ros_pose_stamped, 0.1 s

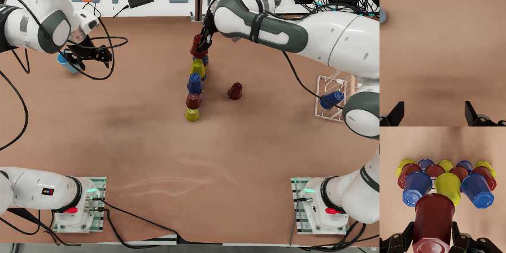R 552 -3 309, 3 36 -93, -99 14 2, 58. L 452 398 300, 0 1 -100, 10 -100 -1, 88. Camera -52 24 1048, 33 2 -94, 0 -100 -2
right_pose: {position: {x: 0.5521, y: -0.0028, z: 0.3093}, orientation: {x: -0.641, y: 0.745, z: 0.129, w: 0.131}}
right_gripper: {position: 0.0579}
left_pose: {position: {x: 0.4525, y: 0.3982, z: 0.3002}, orientation: {x: -0.999, y: -0.049, z: 0.001, w: 0.003}}
left_gripper: {position: 0.0882}

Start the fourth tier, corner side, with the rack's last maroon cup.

right_pose: {position: {x: 0.5598, y: -0.0003, z: 0.3095}, orientation: {x: -0.638, y: 0.751, z: 0.113, w: 0.130}}
right_gripper: {position: 0.0183}
left_pose: {position: {x: 0.4545, y: 0.3972, z: 0.3000}, orientation: {x: -0.999, y: -0.049, z: 0.002, w: 0.003}}
